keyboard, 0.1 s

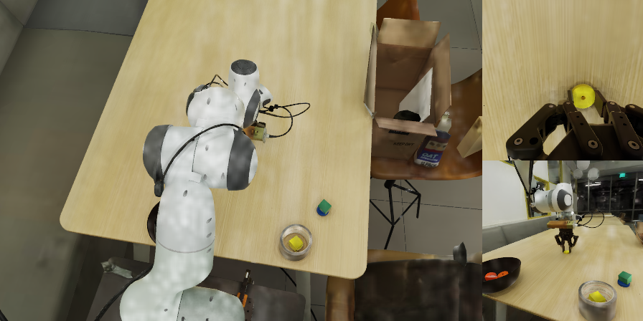R 8 1282 866, 0 100 0, -98 0 20, 36. Camera 1297, 0 85 52, 100 0 0

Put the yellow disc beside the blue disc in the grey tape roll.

> r10 s1 x36
